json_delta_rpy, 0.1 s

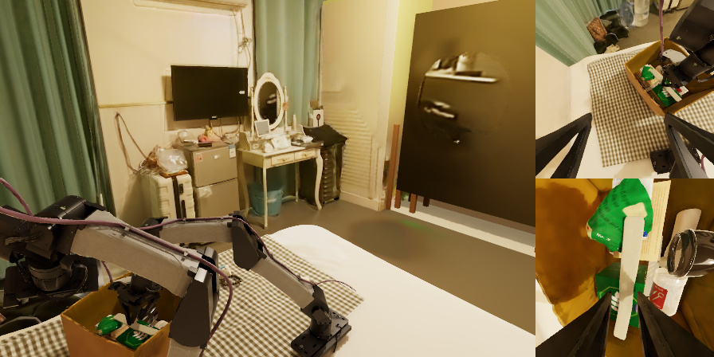R 312 177 141, -2 30 -95, 31 -91 -29, 32. L 230 340 361, 65 -6 -76, -25 -96 -13, 89. Camera -439 409 772, 68 -66 -32, -69 -72 0

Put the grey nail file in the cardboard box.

{"right": {"position": {"x": -0.8, "y": -1.1, "z": 18.1}, "rotation": {"roll": 2.1, "pitch": -1.5, "yaw": -0.1}}}
